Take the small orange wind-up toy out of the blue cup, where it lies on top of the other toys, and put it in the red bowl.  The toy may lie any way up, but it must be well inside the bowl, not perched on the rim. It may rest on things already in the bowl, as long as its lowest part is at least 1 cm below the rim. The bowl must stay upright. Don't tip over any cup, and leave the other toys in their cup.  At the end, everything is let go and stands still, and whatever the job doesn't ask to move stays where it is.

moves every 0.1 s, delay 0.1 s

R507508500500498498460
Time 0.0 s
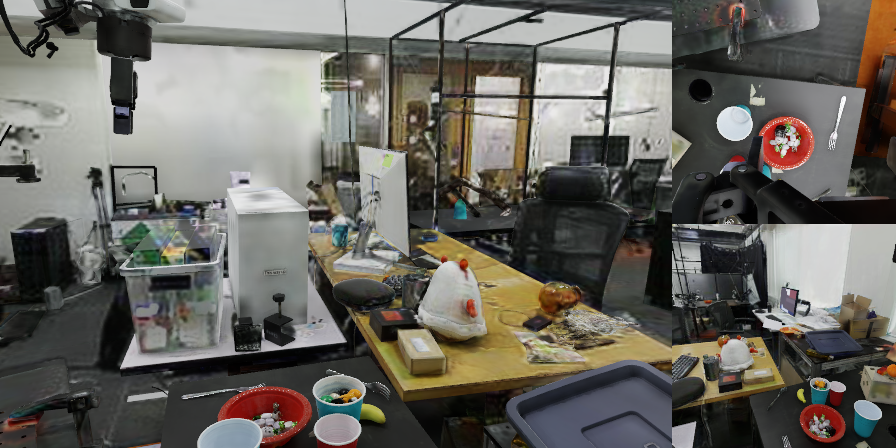C511 R417502427491600497463499593089e360422328

R514516501500497497460
R525529501500494494460
R535539501500492492463
R547553501500489489473
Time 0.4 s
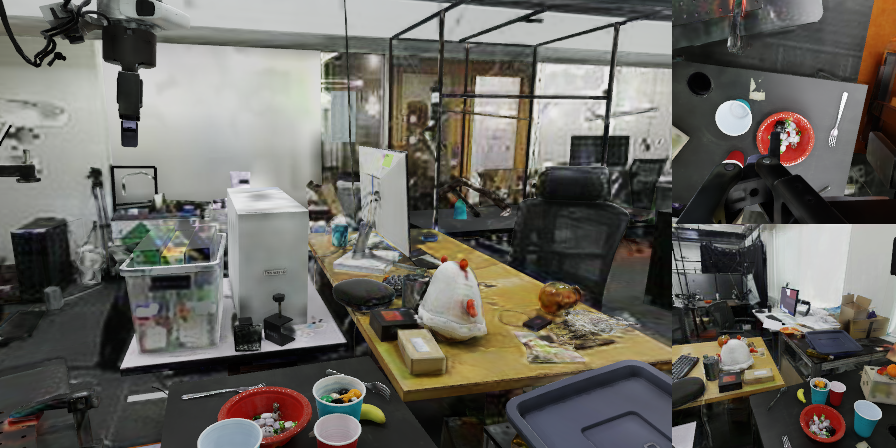C511 R420507428493600498460499592061e362421329

R556563501500487487484
R561569501500485486494
R562572501499484486500
R561571502499484486500
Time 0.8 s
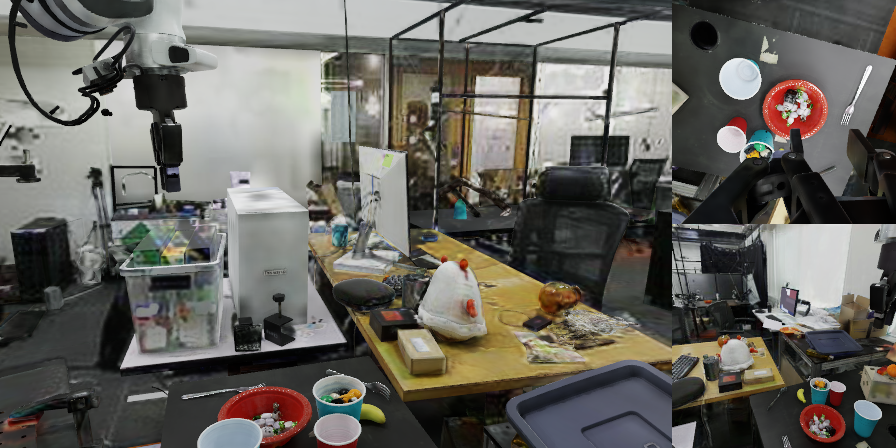C511 R436524428506600499450504586039e368419336

R561571503500484486500
R560571505500484487500
R560571505500484487500
R557569507501486488500
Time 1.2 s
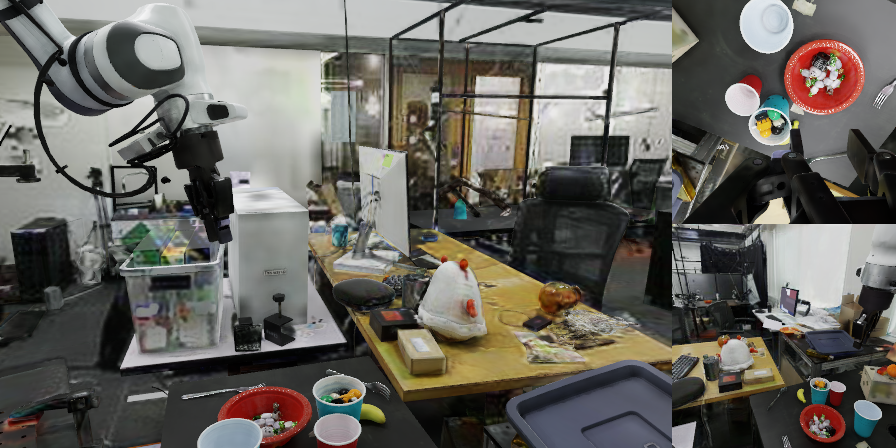C511 R455545428522597500438514577039e382418348

R539553509502490493500
R536548512503491494500
R530533513503493495500
R538537513503493493500
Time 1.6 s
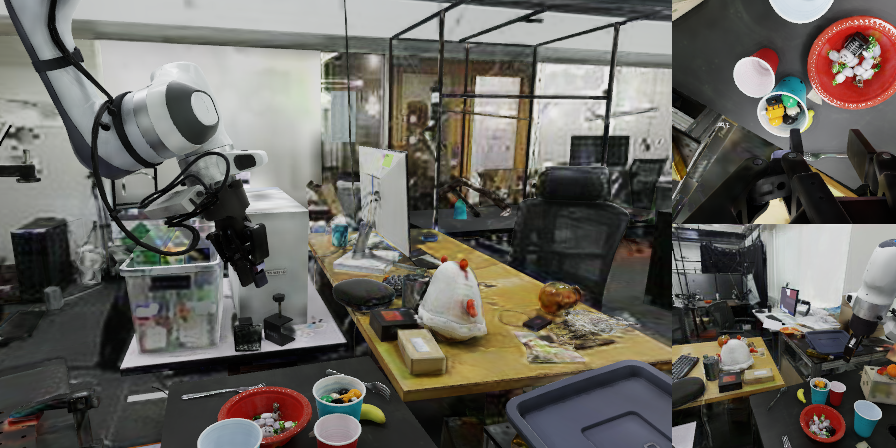C511 R467562428531595503431521569039e402421357

R532532510502494494500
R539542510502493493500
R530535511502494495500
R535545513502492493500
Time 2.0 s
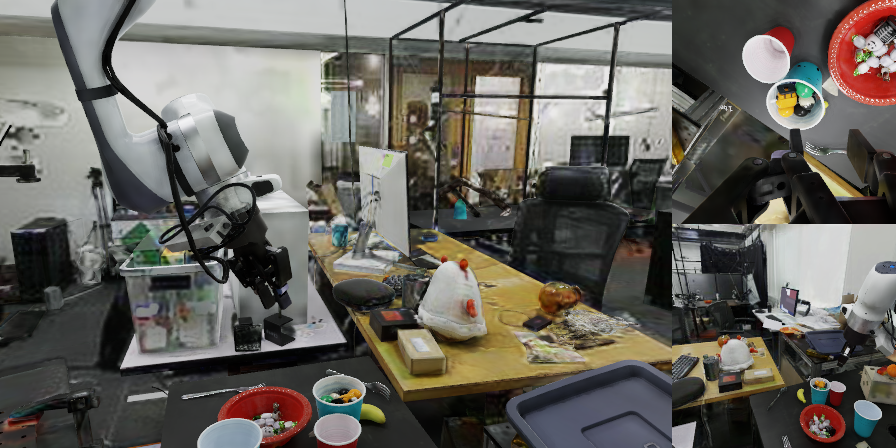C511 R476572428538592506427526564039e415427361

R527535513502494494500
R535547513503492492500
R535549514503491492500
R537552513503491492500
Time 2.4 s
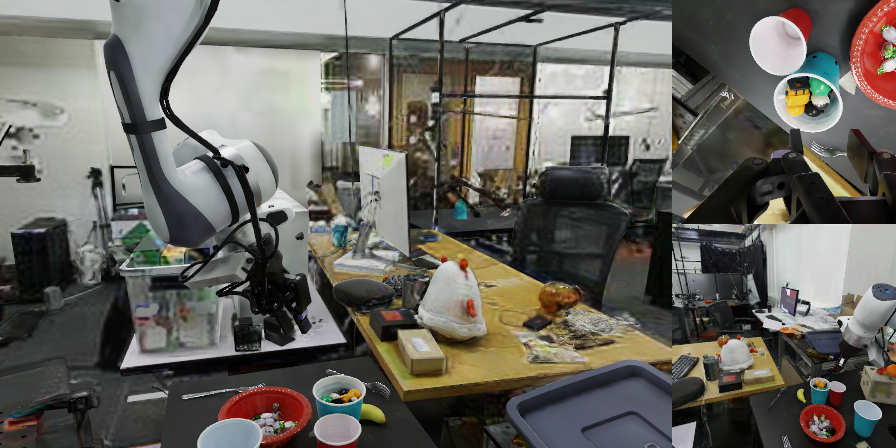C511 R484583429544589509425531558039e426435367

R532548512502493494500
R527542511501495495500
R522532510501497496500
R519524508501499497500
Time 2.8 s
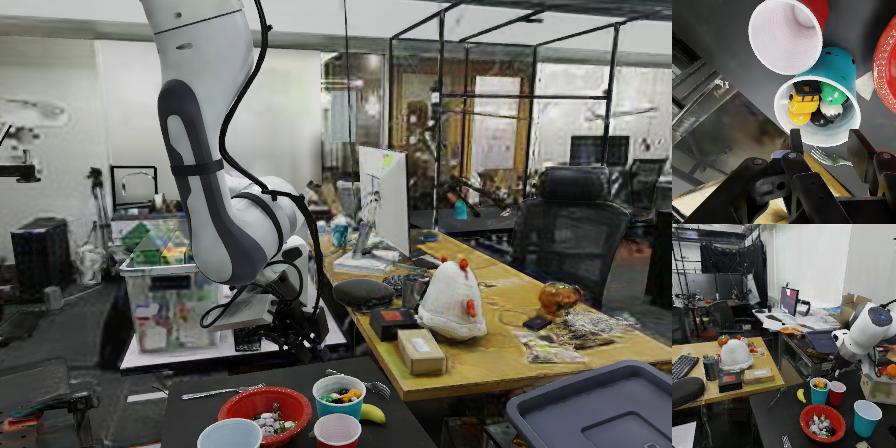C511 R491597431548587514422535552039e436446372

R515516507
R513512505
R511507504
R509503502
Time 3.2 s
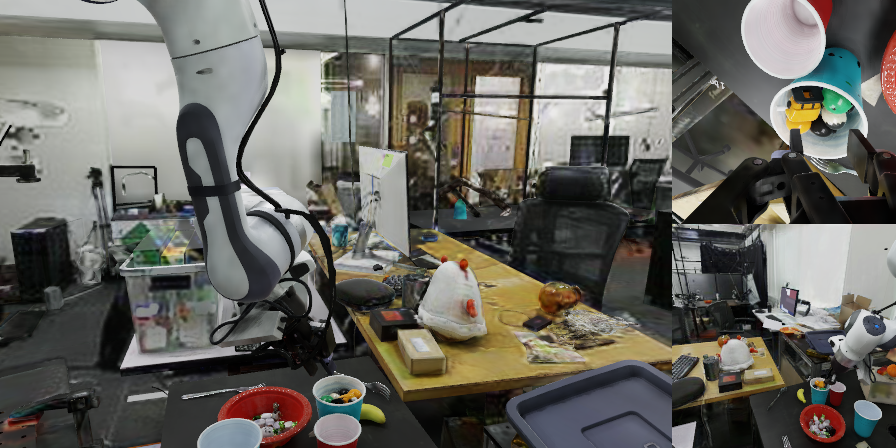C511 R494603433548587514422535551039e440451374

R508500502
R507499501
R506498501
R506499501
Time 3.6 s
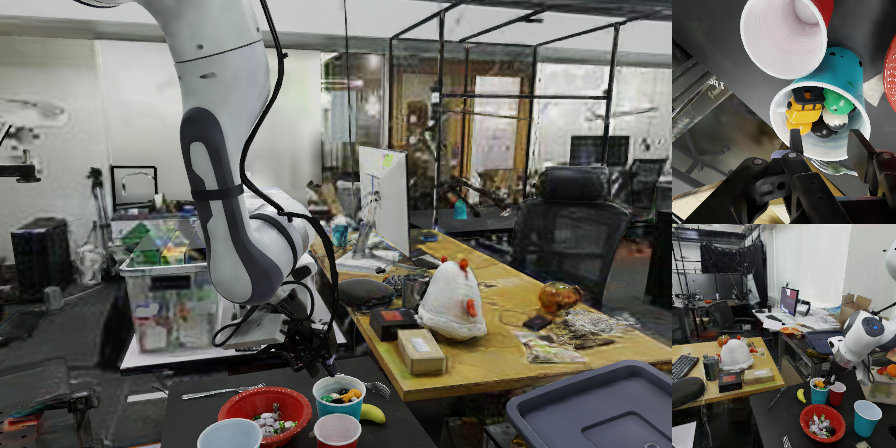C511 R494603433548586514422535552039e441452375

R505499501
R503500501
hold
hold
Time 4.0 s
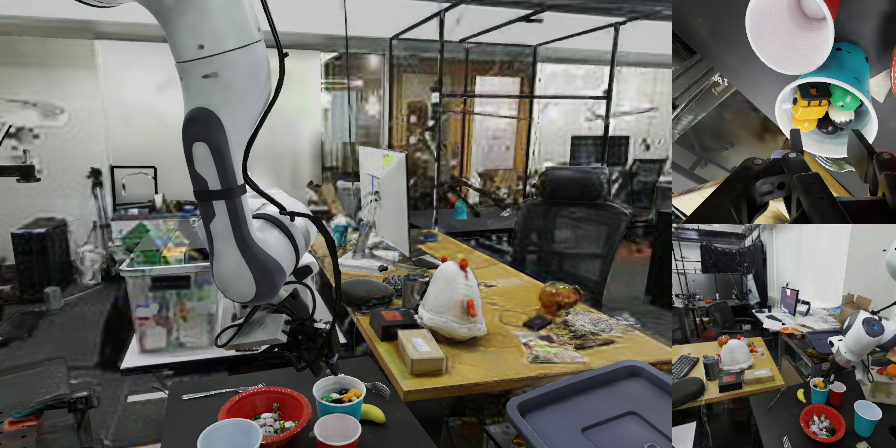C511 R496603433549586515422536552039e441453374

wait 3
R504504500
R507509501
R511514503
R514519504500499501500
